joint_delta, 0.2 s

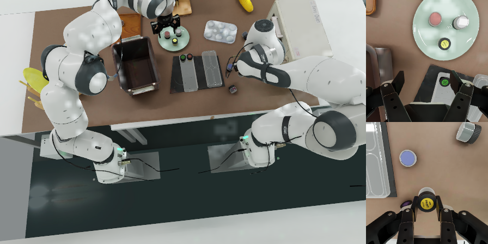R joints 17 -35 -6 -164 -8 130 17, 324 -348 91, 3 -1 -100, 3 -100 1, 34. L joints -26 22 -17 -90 8 112 -53, 547 25 155, 1 0 -100, 22 -97 0, 77. Camera -209 7 1086, 28 -2 -96, -10 -99 -1

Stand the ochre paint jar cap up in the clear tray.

R538546526565538467532466 L525476512483485493517499
